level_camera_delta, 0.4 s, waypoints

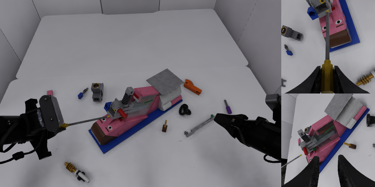R 208 423 260, -52 47 71, 70 72 3, 24. L -221 467 268, 30 81 51, 35 40 -85, 14. Camera 688, 0 77 64, 100 0 0

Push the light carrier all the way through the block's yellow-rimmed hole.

R500500500501501500501 L512494512505501500486
